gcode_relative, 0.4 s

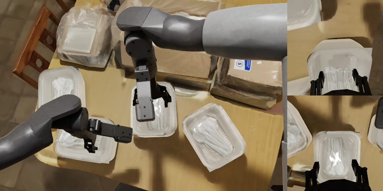R 361 -78 182, -34 4 -94, 23 97 -4, 72. L 340 123 103, -1 0 -100, -92 40 1, 63. Camera 141 -48 916, 33 -2 -94, -30 -95 -9

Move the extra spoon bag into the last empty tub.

T1 G91 G1 X0.0 Y0.0 Z0.0 A0.0 B0.0 C0.0 S72.4
T2 G91 G1 X-2.3 Y-0.8 Z-1.4 A0.0 B0.0 C0.0 S21.5
